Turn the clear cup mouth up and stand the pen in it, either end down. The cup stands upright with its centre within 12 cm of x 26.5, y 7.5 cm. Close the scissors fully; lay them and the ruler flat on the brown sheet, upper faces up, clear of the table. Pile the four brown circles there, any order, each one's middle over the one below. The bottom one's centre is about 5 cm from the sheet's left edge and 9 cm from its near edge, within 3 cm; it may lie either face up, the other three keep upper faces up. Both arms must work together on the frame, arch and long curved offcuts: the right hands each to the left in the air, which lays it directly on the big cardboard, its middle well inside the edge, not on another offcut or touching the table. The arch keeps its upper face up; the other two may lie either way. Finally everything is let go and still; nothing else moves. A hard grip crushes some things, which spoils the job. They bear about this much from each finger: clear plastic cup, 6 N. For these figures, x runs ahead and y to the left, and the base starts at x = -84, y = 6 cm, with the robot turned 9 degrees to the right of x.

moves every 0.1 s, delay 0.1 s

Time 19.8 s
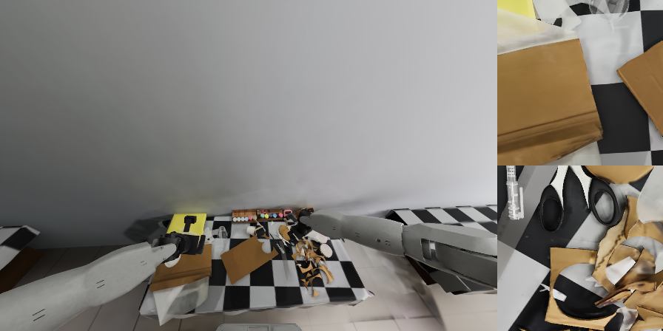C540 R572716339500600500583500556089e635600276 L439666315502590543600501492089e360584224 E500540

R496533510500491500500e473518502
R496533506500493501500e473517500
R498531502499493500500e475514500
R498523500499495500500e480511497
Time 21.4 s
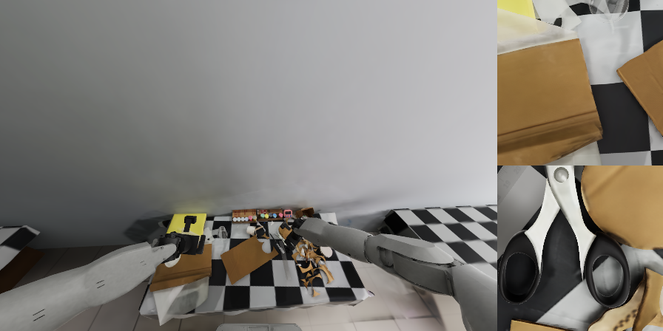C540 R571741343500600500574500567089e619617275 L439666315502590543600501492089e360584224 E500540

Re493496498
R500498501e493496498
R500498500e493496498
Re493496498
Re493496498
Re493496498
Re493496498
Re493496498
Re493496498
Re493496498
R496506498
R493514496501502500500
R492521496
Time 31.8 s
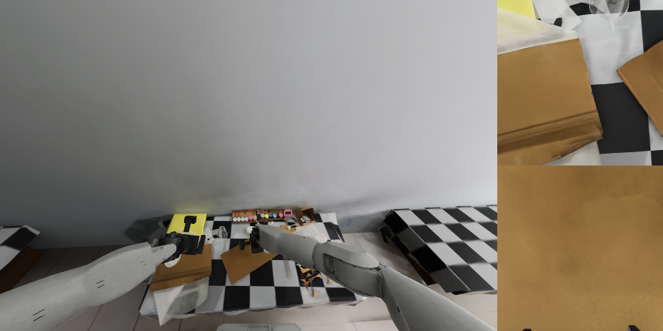C540 R512742335491600498484500599057e586632275 L439666315502590543600501492089e360584224 E500540

R535480508501516506533
R537490504500517507516
R538497495499516507505
R539498493499517504500
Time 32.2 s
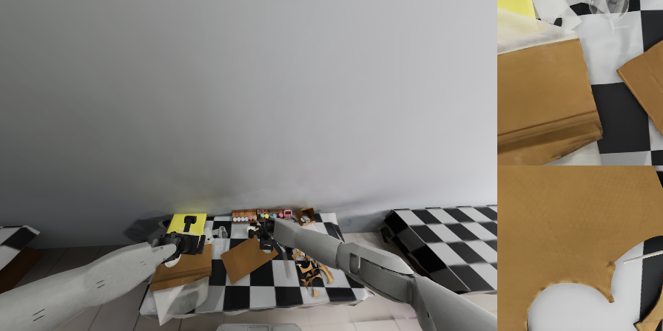C540 R524734341480598503507498600088e602630270 L439666315502590543600501492089e360584224 E500540

R541496496499518502500
R539493499500518501500e525504473
R539492500500518500500e522504473
R538493498499518500500
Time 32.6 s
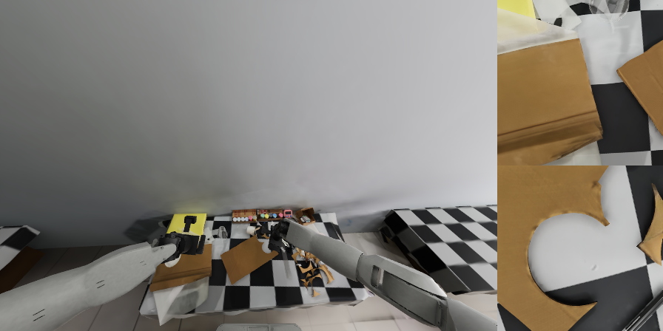C540 R539730343479597510533498594088e612632260 L439666315502590543600501492089e360584224 E500540

R537496494498518500500
R537495496497517497500
R536494497496517495500
R534493500496516494500
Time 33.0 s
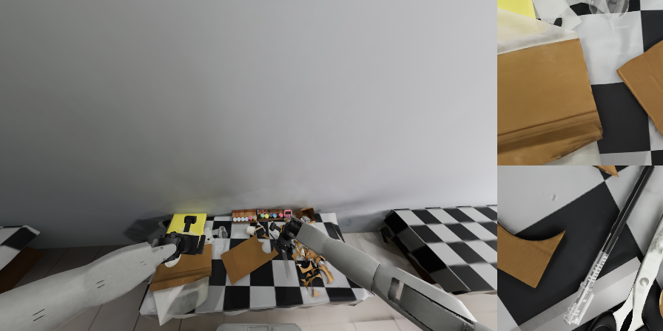C540 R554729340485598509556500583088e619632254 L439666315502590543600501492089e360584224 E500540

R533491501496516494500
R534491503495516494500
R540485513497518493500e531443549
R539484517498517493500e524452540
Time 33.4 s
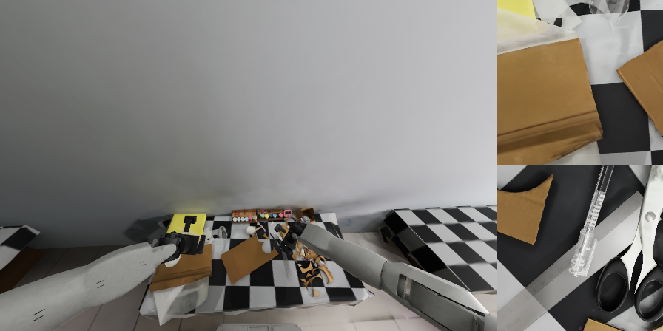C540 R559730337490599505567503574088e624625259 L439666315502590543600501492089e360584224 E500540

R534493516498513493500e513463535
R527501512497508493500e504474528
R517505512498504495500e496484522
R506503512
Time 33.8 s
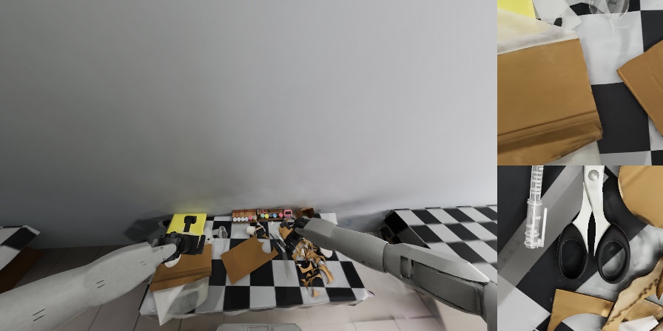C540 R570730340499600502575500566088e627617268 L439666315502590543600501492089e360584224 E500540

R497503507500500499500
R497505502
R499507501499500499500e493495511
R501507501499500499500e494494511
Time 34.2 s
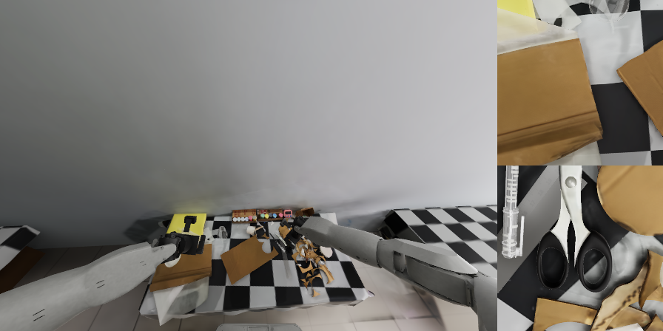C540 R568733340499600501575501566088e625616271 L439666315502590543600501492089e360584224 E500540

R502503505499500498500
R499496510
R498495507
R500498502
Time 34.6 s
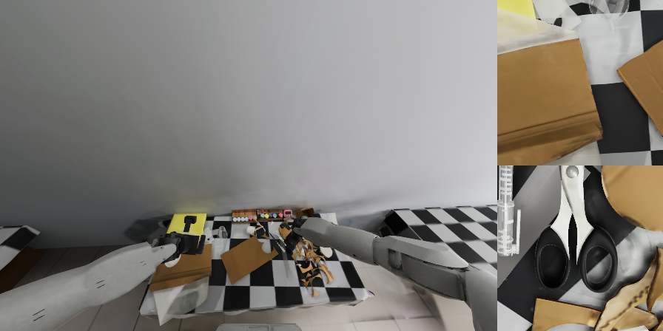C540 R569735341500600500576500566088e624615273 L439666315502590543600501492089e360584224 E500540

R501498501
hold
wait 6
R500507499500500500479
R500514498500500500479
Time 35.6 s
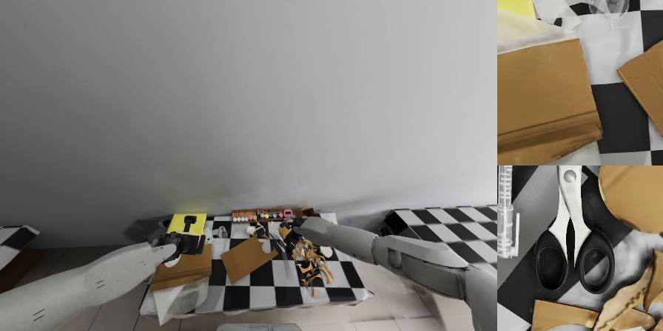C540 R569735341501600500576500566079e622616273 L439666315502590543600501492089e360584224 E500540

R498524496500500500489
R496528495
R496521493
R496520493
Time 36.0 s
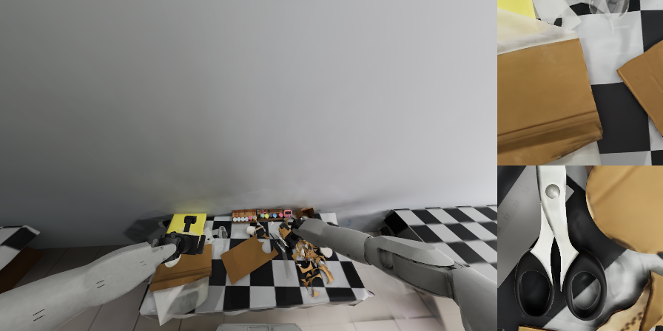C540 R569743341501600501576499566066e618618274 L439666315502590543600501492089e360584224 E500540

R497518497
R501516500
R498513499e490510495
R496512497e490510494
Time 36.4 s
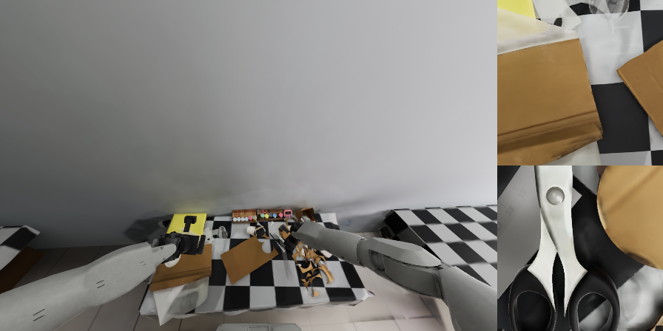C540 R569748342501600501575499566066e614621274 L439666315502590543600501492089e360584224 E500540

R498513494
R498512494
R498507497
R498506499
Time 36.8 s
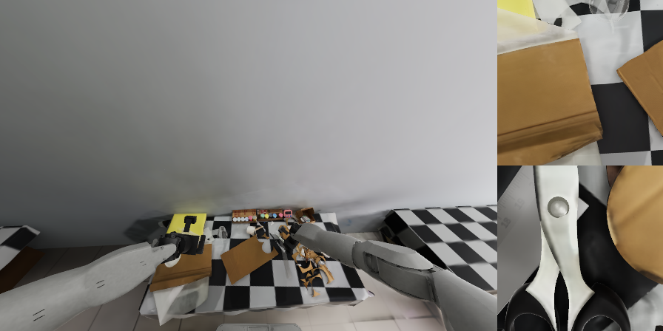C540 R569752341501600501576499565066e611624273 L439666315502590543600501492089e360584224 E500540

R498507499
R499508498
R500507497
R499504497e499504494
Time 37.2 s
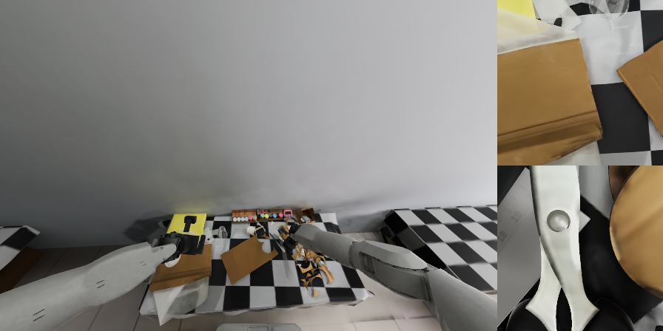C540 R569755341501600500576499565066e609625273 L439666315502590543600501492089e360584224 E500540

R499501498e500503494
R499502495
R499502494
R500501496
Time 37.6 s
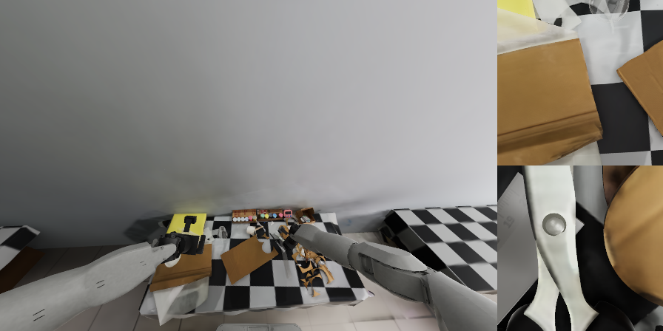C540 R569755342501600501575498566066e608626272 L439666315502590543600501492089e360584224 E500540

R500501496
R500501496
R500501497
R500501497
R500501497
R499500497
R499500497
R500500498
R501501498
R501500498
R499500498
R499500498
R500500498
R499501498500500501460
R499501498500500501460
R501501499501500500460
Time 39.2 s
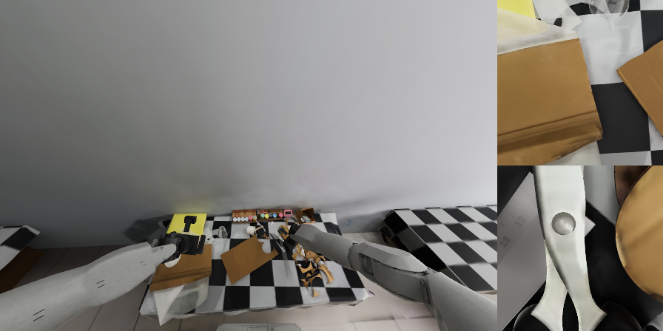C540 R568755341500600501576500566058e608626272 L439666315502590543600501492089e360584224 E500540

R502501500501500499460
R501501499501500500460
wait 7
R501498500
R502496499
R502491500
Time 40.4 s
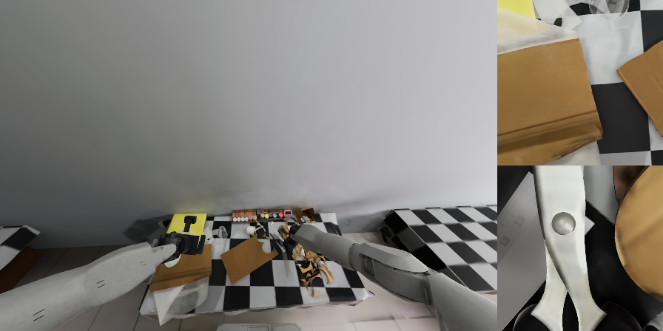C540 R568755341500600502576499566058e609626271 L439666315502590543600501492089e360584224 E500540

R501487500
R502478504
R504470510
R504477512
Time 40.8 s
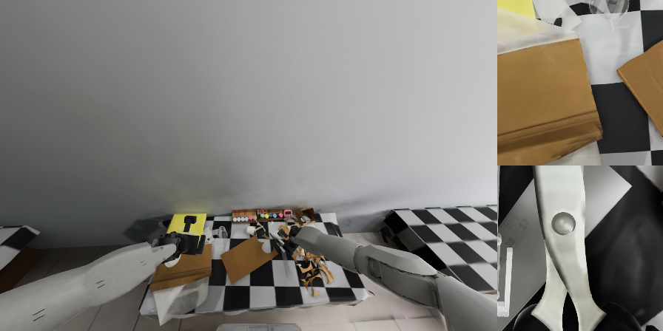C540 R567751336499600499575502566058e613625270 L439666315502590543600501492089e360584224 E500540

R505487513
R504491514
R501491513
R500491513
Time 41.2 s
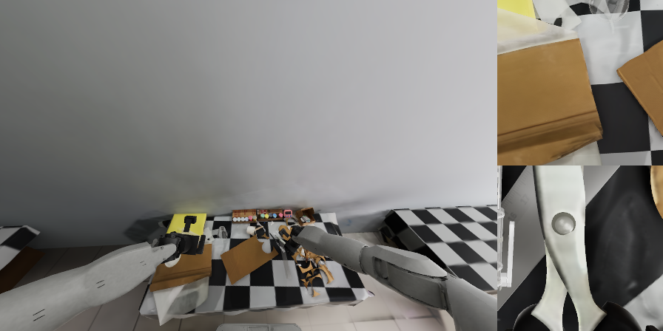C540 R569750336499600499575501566058e616624269 L439666315502590543600501492089e360584224 E500540

R501491513
R501493510
R500495506
R500498502
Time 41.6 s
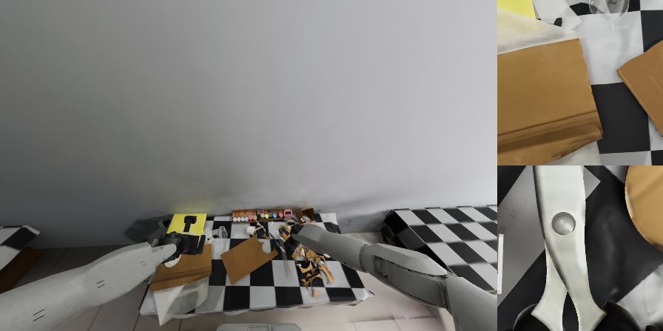C540 R569748339500600500576500565058e616623270 L439666315502590543600501492089e360584224 E500540

hold
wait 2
R499489500
R499480500502500502490
R489476501504495504490
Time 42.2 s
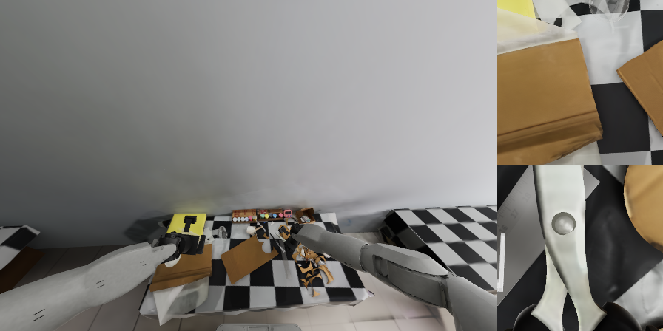C540 R566745338498600501575501566058e618622270 L439666315502590543600501492089e360584224 E500540

R487478501505490504490
R475487500504485504490
R464494499503482504490
R459497501503480503490
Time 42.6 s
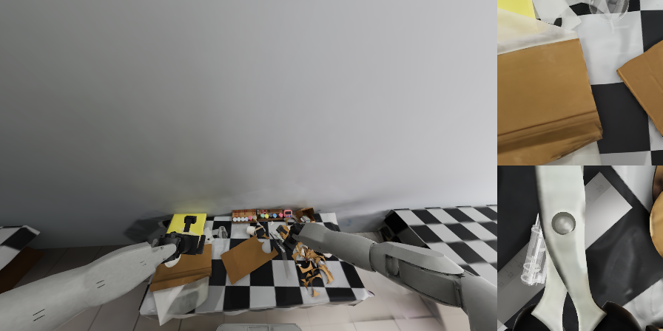C540 R562740338494600506565500576058e621619271 L439666315502590543600501492089e360584224 E500540

R453497502502480504490
R454496504501480503490
R456496504501481501490e474506510
R473496506501489500490e484510499
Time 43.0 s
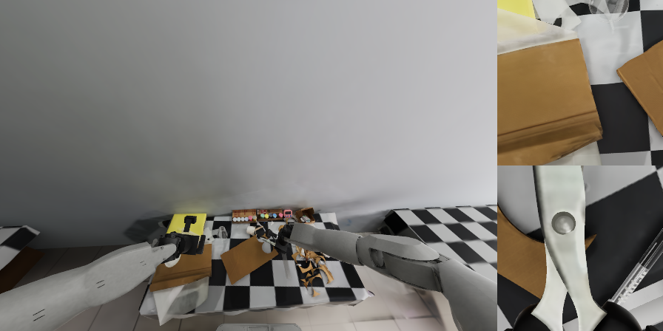C540 R544740338490599504536500593058e613618278 L439666315502590543600501492089e360584224 E500540

R473499501501489501490
R470507489498484500490
R480505493499488499490
R470497502501488498490e478509501
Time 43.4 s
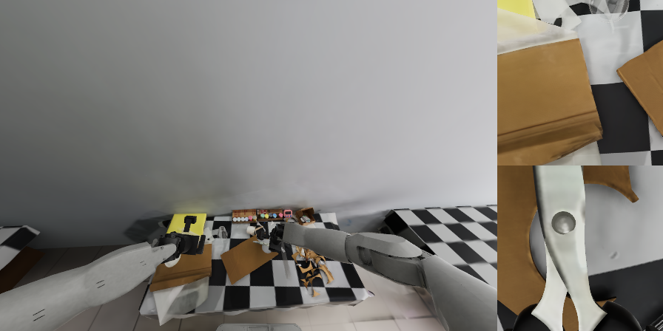C540 R536743335490599500521502598058e605620280 L439666315502590543600501492089e360584224 E500540

R464493507501484496490e471509503
R459499499500482495490
R455503490498481495490
R459506495499483495490
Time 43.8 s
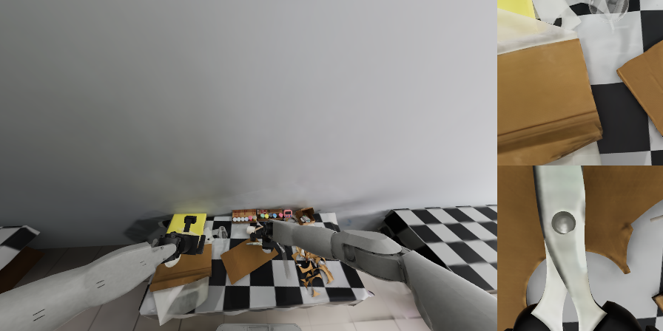C540 R522742337496600500498500600058e593623283 L438667316502590543600501492089e359584225 E500540

R467507502501486496490e461512498
R480503506501492498490e476514490
R492511499
R504520491
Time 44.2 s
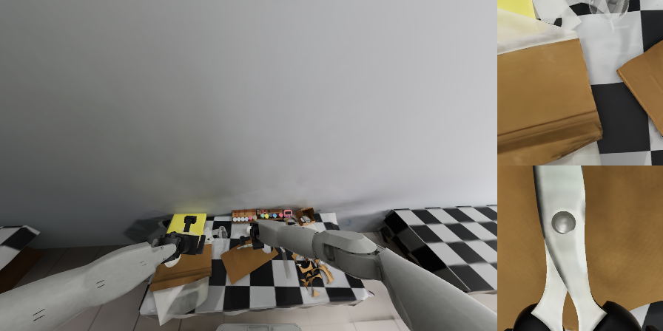C540 R512742341499600502484498599058e582626283 L439666315502590543600501492089e360584224 E500540

R504520492
R500514495e490514484
R496507498e492513484
R495508494
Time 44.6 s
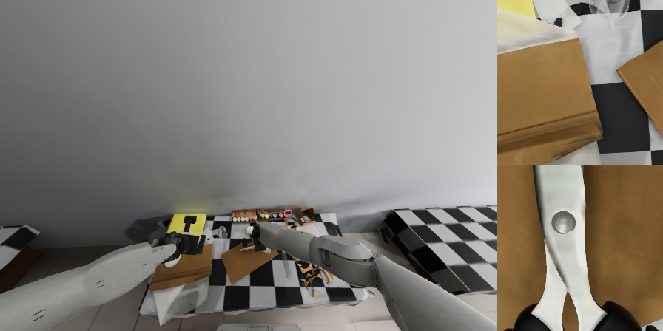C540 R515747342501600503485497599058e579629280 L439666315502590543600501492089e360584224 E500540

R498511490
R499510494
R499508497
R499506498
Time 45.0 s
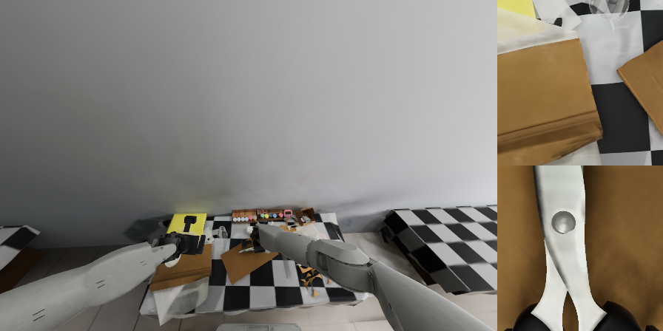C540 R515752339501600500484500599058e577632278 L439666315502590543600501492089e360584224 E500540

R498503498e496505493
R498501497e498504493
R499502495
R499502494
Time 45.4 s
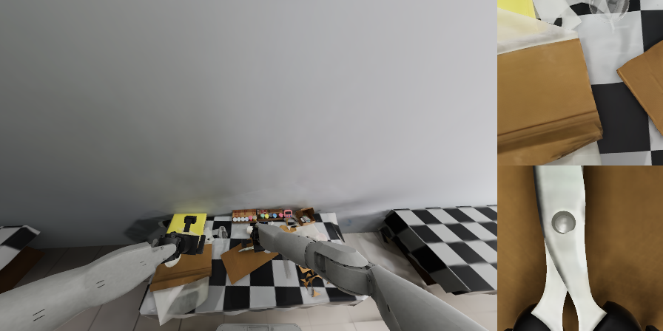C540 R515752340501600502484498599058e575633276 L439666315502590543600501492089e360584224 E500540

R499501495
R499500498
hold
R499499500
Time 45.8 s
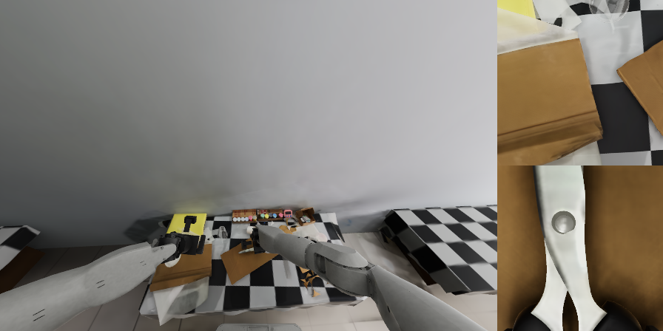C540 R515753338501600501484499599058e575633276 L439666315502590543600501492089e360584224 E500540

hold
hold
hold
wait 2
R500499499500500500533
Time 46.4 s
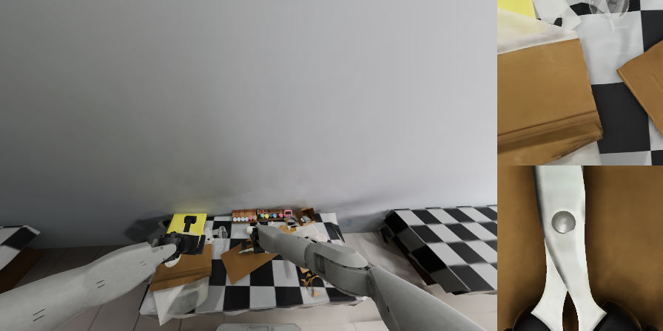C540 R515753339500600501484499599058e575633276 L439666315502590543600501492089e360584224 E500540

R500499499500500500533
R500498500500500500529
R501499500500501500509
hold
